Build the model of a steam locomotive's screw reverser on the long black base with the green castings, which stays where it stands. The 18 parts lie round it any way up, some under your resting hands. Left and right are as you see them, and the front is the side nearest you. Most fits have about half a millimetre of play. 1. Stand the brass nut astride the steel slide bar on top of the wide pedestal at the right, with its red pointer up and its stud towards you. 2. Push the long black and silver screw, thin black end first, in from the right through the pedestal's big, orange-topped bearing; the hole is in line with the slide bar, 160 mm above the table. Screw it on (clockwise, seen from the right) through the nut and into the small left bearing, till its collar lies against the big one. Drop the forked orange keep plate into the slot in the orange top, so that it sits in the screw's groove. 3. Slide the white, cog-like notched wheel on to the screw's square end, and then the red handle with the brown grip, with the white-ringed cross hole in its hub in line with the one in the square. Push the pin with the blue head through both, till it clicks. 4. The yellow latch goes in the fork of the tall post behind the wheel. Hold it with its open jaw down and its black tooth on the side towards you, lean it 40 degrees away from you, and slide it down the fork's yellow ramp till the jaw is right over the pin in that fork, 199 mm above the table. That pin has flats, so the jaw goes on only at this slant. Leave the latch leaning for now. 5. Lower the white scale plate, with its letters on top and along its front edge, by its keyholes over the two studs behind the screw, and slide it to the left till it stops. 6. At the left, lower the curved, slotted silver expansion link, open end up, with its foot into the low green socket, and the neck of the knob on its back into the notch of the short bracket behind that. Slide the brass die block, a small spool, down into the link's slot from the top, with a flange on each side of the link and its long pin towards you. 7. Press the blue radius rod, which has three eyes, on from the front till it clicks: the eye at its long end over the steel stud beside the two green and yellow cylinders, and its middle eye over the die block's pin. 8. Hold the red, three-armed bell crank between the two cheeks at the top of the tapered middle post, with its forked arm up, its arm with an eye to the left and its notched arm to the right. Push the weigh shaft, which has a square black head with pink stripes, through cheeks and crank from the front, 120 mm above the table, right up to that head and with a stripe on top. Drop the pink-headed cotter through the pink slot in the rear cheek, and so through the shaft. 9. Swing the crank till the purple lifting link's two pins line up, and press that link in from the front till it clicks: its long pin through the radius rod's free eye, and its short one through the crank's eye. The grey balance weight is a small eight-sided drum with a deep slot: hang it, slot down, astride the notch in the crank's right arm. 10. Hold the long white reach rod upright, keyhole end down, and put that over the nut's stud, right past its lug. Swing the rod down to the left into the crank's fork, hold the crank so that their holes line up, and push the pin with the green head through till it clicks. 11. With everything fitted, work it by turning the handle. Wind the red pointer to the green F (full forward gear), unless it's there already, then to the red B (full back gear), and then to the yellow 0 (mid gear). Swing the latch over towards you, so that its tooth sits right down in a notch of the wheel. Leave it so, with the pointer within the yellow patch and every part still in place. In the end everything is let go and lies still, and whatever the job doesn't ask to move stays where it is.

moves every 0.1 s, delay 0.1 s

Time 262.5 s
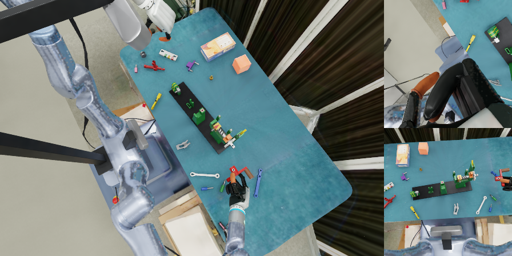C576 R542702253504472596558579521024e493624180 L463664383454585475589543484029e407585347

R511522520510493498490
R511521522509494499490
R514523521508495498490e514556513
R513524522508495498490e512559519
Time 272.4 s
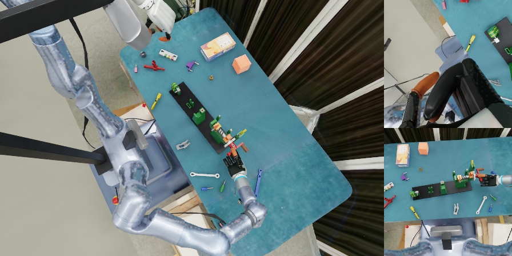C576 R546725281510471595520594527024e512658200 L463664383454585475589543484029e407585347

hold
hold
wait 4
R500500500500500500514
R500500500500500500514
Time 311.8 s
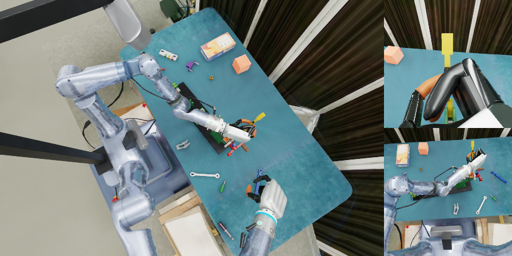C576 R551674243448563557579512560016e482628171 L563700303569550553561501421007e462651343

L499503497
L500501498
hold
hold
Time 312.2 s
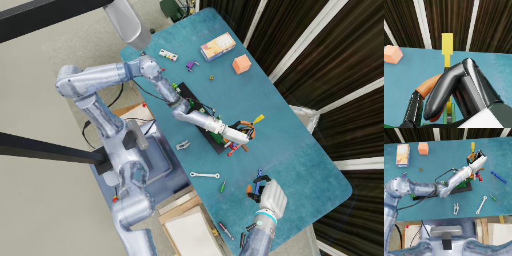C576 R551674243448563557579512560016e482628171 L563701302569549553560501420007e462652342

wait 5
L499501499499499501499
L498502498499498502499
L497503496499497502499
L497503496499497502499
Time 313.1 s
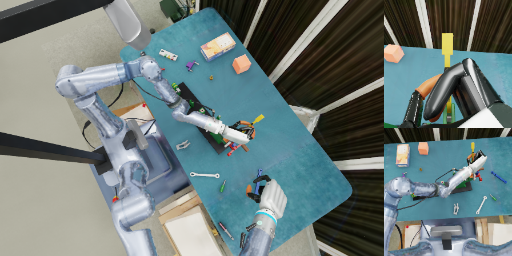C576 R551674243448563557579512560016e482628171 L563701302568550555562502422007e462652341

L497505496
L497506496
L497505497
L498503499501500499499
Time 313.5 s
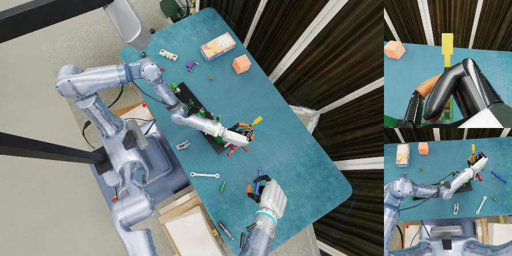C576 R551674243448563557579512560016e482628171 L561703300566551555563502423007e462653340

L498503500502500498499
L498504499503500497499
L498503499503500496499
L498503499503500497499
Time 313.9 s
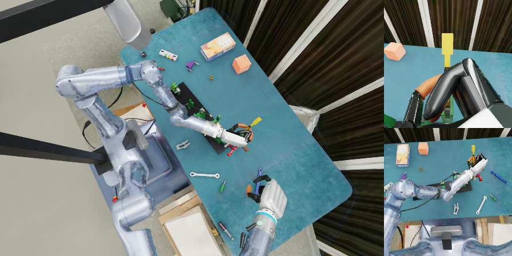C576 R551674243448563557579512560016e482628171 L561704300568547557563502423007e462655339

L498503499503500497499
L498503499502500496499
L498504499502500497499
L498504499503500498499
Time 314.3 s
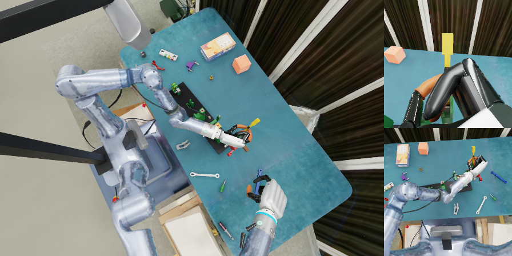C576 R551674243448563557579512560016e482628171 L560704299570541558563501423007e462658337

L500500500500500500499
L500500500500500500499
L499500501
hold
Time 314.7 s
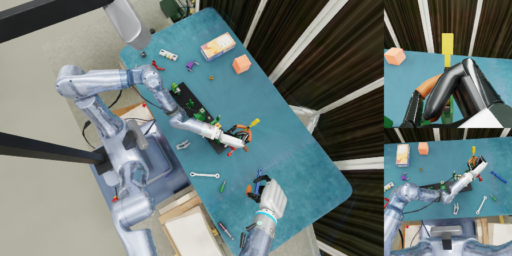C576 R551674243448563557579512560016e482628171 L560704299571539559563501423007e462659337

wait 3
L500501501
L501503501499500502499
L500503500500500501499
L500502500501499499499
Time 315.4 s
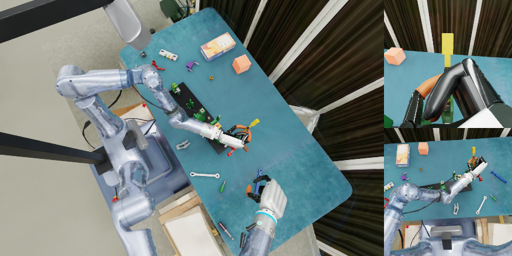C576 R551674243448563557579512560017e482628171 L560705299571540558563502422007e462660337

L499503500
L498505499501500499499
L498506499
L498506498
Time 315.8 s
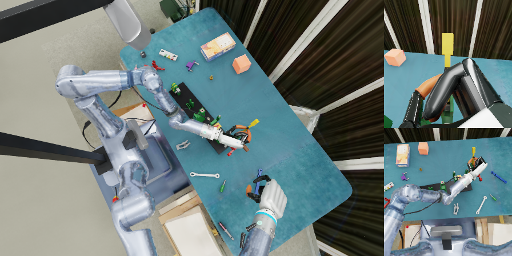C576 R551674243448563557579512560017e482628171 L559705299572537559564501423007e462661336

L500500500500500500499
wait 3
L500502500
L501504500499500502499
L500504500
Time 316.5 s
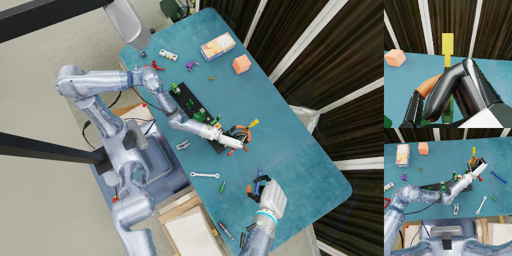C576 R551674243448563557579512560017e482628171 L559705299572536559563501423007e462661336

L500500500500500500499
hold
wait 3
L501500501498500504499
L503500501496500507499
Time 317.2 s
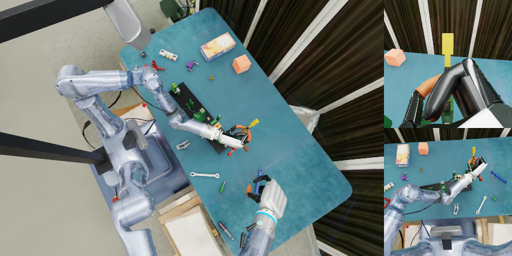C576 R551674243448563557579512560017e482628171 L560705299571538559563501423007e462661336

L503499502497500504499
L502498501
hold
hold
